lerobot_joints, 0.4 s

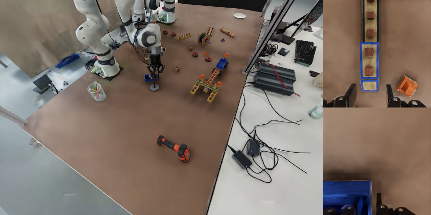R joints 10 8 9 -154 -62 154 -47, 385 -422 35, 21 -31 -93, 83 56 0, 25. L joints -89 26 2 -115 0 142 -37, 35 -88 84, 1 -4 -100, -76 -65 2, 46. Camera 821 -1087 765, -29 48 -83, 87 49 -2
{"right_j1.pos": 10.1, "right_j2.pos": 7.8, "right_j3.pos": 8.8, "right_j4.pos": -153.7, "right_j5.pos": -61.5, "right_j6.pos": 154.3, "right_j7.pos": -47.1, "right_grip.pos": 28, "left_j1.pos": -89.5, "left_j2.pos": 26.0, "left_j3.pos": 1.6, "left_j4.pos": -114.8, "left_j5.pos": 0.1, "left_j6.pos": 142.0, "left_j7.pos": -37.3, "left_grip.pos": 52}

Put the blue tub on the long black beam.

{"right_j1.pos": 10.1, "right_j2.pos": 7.8, "right_j3.pos": 8.8, "right_j4.pos": -153.7, "right_j5.pos": -61.5, "right_j6.pos": 154.3, "right_j7.pos": -47.1, "right_grip.pos": 29, "left_j1.pos": -89.3, "left_j2.pos": 24.9, "left_j3.pos": 1.4, "left_j4.pos": -115.1, "left_j5.pos": 0.1, "left_j6.pos": 140.2, "left_j7.pos": -37.2, "left_grip.pos": 51}
